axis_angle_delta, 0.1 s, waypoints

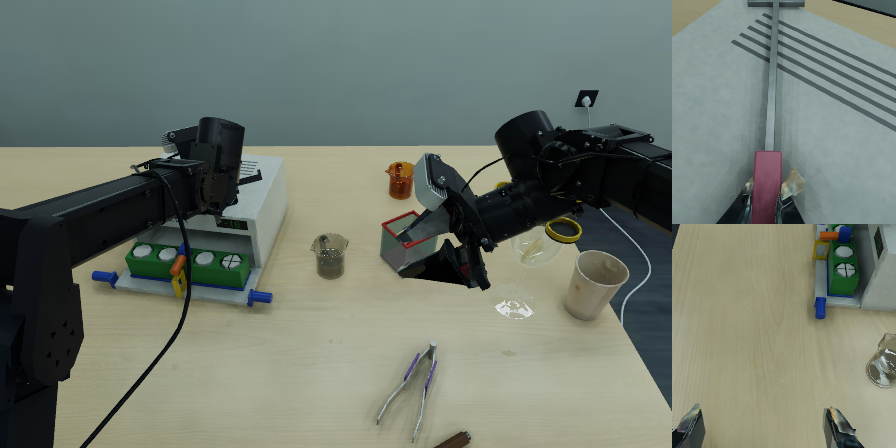R 381 -63 203, 5 83 -56, 100 -7 0, 61. L 597 246 137, 75 33 -57, 41 -91 1, 14. Camera -34 30 605, 76 0 -65, -1 -100 0

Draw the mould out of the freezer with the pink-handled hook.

right position: 0.0 0.0 0.0; rotation: -0.55 -0.59 -0.59 0.1; gripper: 6.2
left position: -0.2 0.3 0.1; rotation: 0.45 0.09 0.89 1.1; gripper: 0.0
